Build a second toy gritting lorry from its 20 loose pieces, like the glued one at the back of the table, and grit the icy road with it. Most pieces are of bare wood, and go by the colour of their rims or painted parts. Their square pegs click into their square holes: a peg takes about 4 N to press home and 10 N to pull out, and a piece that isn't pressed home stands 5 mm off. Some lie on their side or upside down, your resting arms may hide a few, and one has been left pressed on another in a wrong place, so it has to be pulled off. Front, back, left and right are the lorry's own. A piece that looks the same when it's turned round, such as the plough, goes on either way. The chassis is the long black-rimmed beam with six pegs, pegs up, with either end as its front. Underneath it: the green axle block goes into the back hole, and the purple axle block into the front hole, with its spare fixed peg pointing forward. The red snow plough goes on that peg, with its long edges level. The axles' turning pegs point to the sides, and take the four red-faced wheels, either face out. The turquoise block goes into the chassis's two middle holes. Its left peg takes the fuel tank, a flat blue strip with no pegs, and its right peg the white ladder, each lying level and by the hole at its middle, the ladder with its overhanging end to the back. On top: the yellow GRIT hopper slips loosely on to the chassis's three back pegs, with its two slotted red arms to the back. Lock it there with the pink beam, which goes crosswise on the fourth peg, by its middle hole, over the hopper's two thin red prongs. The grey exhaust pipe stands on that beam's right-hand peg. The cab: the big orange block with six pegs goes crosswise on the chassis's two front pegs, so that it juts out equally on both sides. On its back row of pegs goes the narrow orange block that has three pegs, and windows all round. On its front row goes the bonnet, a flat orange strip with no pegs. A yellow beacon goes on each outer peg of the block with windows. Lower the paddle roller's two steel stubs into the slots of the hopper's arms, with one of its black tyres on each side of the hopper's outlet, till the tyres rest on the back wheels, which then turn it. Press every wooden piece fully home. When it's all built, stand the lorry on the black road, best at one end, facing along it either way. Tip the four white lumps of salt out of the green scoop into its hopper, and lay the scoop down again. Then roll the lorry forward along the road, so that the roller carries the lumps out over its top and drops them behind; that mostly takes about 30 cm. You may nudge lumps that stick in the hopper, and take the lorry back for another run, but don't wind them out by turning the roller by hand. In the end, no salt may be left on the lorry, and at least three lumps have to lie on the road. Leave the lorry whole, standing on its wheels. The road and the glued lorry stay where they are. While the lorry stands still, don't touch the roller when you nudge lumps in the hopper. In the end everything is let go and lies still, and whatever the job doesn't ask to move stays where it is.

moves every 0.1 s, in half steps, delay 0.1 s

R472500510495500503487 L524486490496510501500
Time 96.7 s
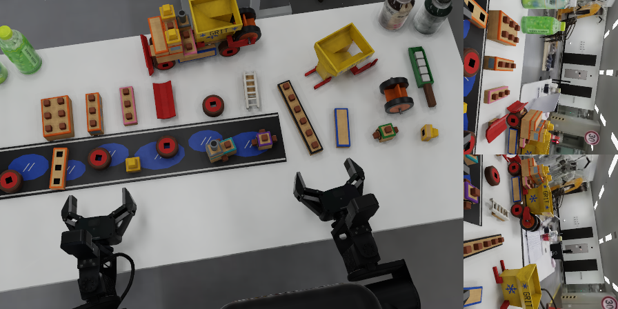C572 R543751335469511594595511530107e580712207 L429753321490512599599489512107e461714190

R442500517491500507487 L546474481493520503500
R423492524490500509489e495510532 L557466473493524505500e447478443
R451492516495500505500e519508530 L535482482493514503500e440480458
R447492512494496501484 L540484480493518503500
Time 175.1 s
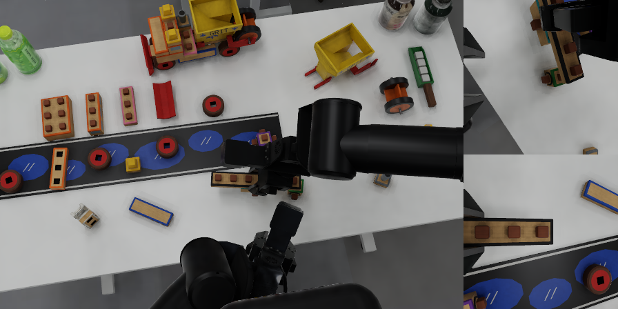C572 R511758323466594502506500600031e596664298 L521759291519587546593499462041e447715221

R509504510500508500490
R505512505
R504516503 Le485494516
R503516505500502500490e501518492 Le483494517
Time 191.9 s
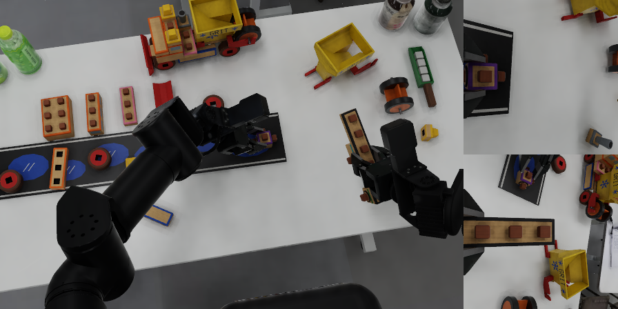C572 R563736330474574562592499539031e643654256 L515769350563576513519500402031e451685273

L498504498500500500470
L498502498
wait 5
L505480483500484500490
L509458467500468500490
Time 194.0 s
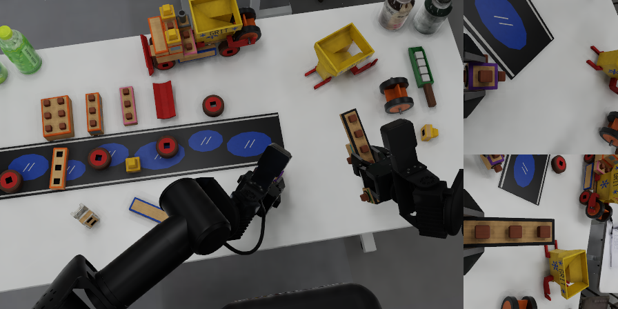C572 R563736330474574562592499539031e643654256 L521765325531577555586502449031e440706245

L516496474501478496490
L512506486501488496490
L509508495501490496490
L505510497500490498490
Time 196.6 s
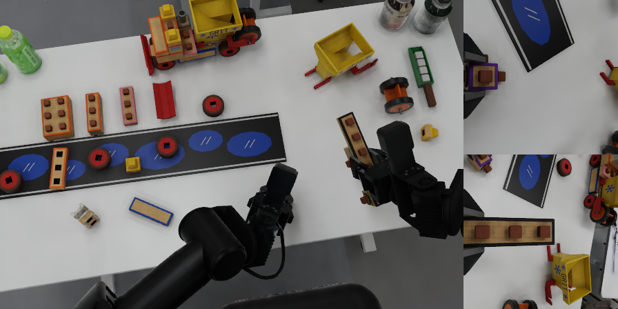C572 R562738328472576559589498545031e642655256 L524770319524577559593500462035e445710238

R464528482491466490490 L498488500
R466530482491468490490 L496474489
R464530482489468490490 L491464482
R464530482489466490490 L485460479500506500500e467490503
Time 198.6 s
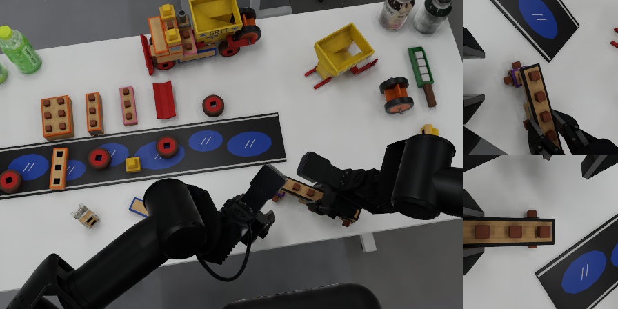C572 R543763315464592516539499592031e626668276 L513754307533586538576500435041e429701247

R496502499 L497486508
L499492508e490488509
L501494506e491490507
L499496506
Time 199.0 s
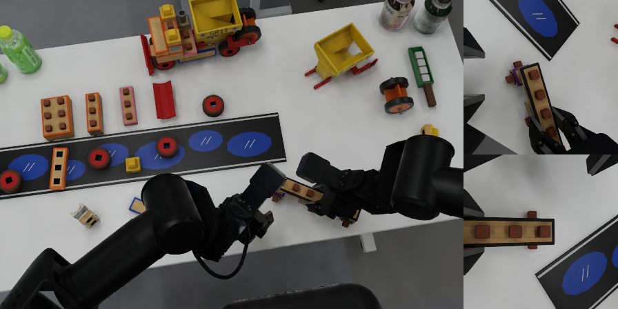C572 R542763314464592516539500592031e626669276 L512752307533587537575500433041e428699248

L501496506
L501496506
L501496504
L502496502
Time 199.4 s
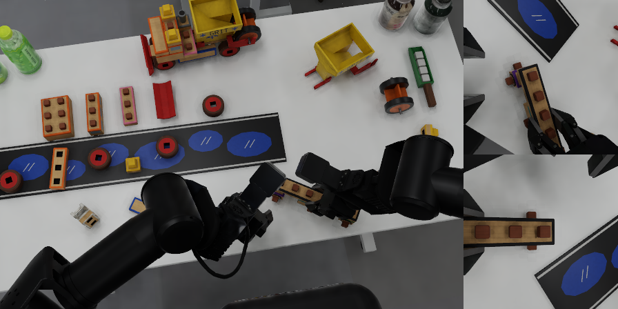C572 R542763314464592515539500592031e626669276 L512752307533587537575500434041e428699249

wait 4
R502502498498498500490
R503504496498496500490
R502506498
R500506502
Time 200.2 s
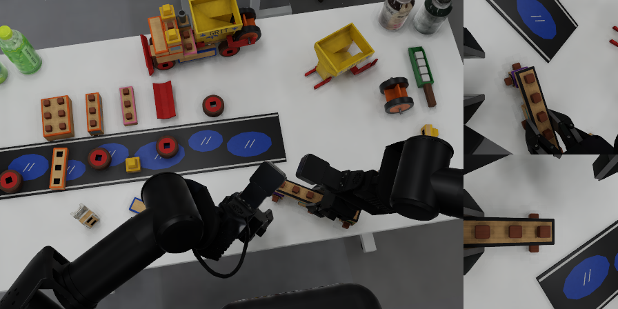C572 R543764314464592514538500593031e626669276 L512752307533587537575500434041e428698249

R500506502
R500506500
R500504498
R498504498
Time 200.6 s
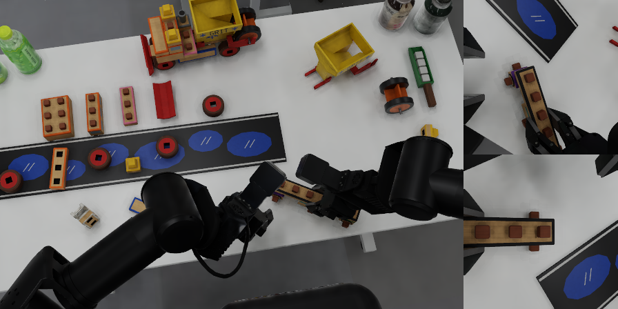C572 R543765314464592514537500593031e626669276 L512752307533587537575500434041e428698249

R498504498
R500504498
R500504500
R500504500
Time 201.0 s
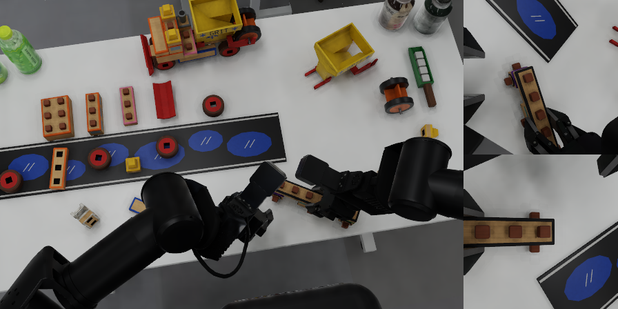C572 R543766314464592514537500593031e625670276 L512752307533587537575500434041e428698249

R500506498
R500506498
hold
hold
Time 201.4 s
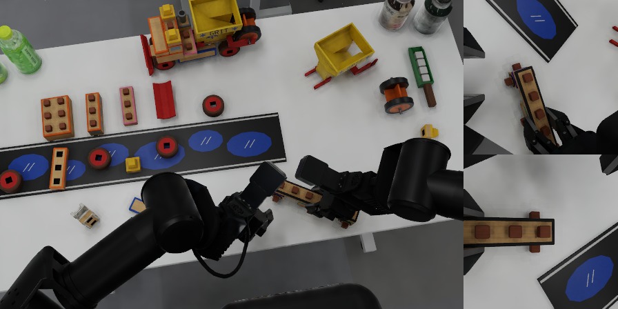C572 R543767314464592514537500593031e625670276 L512752307533587537575500434041e428698249

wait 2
R500504500
R500510500
R503514496
R505516493498500498490
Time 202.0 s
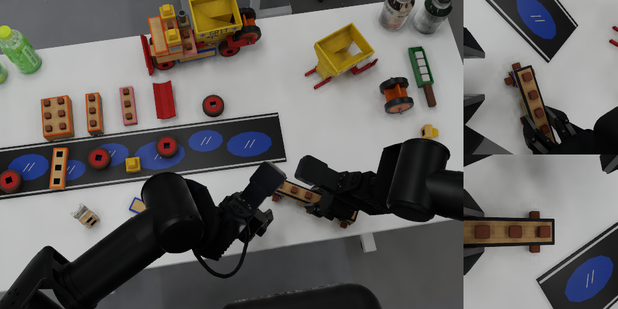C572 R542768314463592515537500593031e625670276 L512752307533587537575500434041e428698249

R508516489
R510516487
R510514487
R510512489
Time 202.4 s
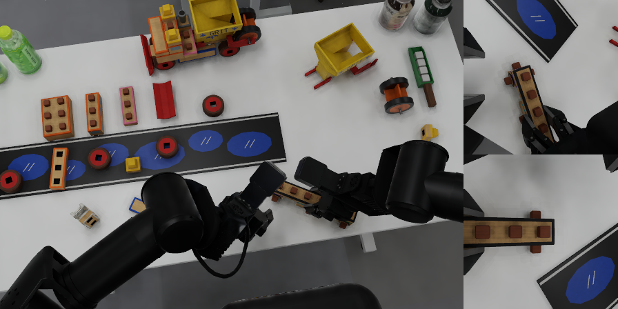C572 R542769314463592515537500593031e625671276 L512752307533587537575500434041e428698249

R507508493
R505502495
R505496497
R502488498
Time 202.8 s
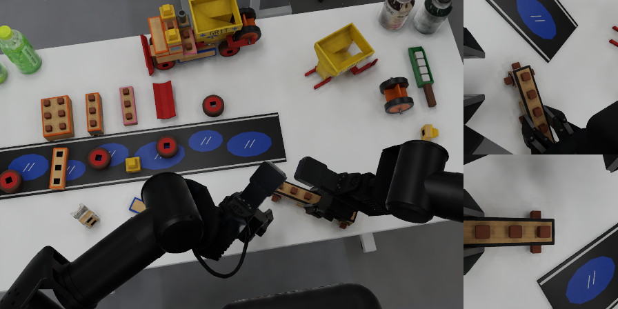C572 R542769314464592514537500593031e625671276 L512752307533587537575500434041e428698249

R502490500
R501492506
R501494506
R501494506
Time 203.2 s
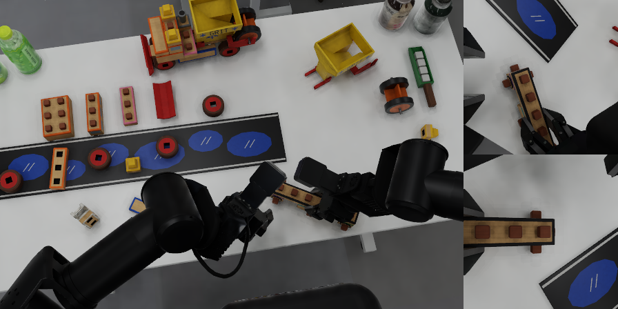C572 R542768313465593513537501593031e625670276 L512752307533587537575500434041e428698249

R501496506
R501496506
R501496504
R502498502
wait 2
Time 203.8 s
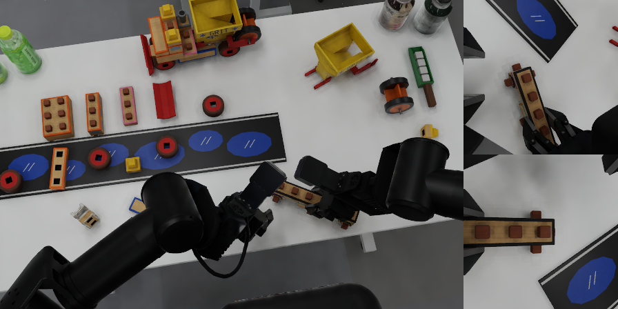C572 R543768314465593514537501593031e625670276 L512752307533587537575500434041e428698249

hold
R500502500
R500506500
R500508500
R500508498502500500490
R499506496500500502514
R499506494500500502508
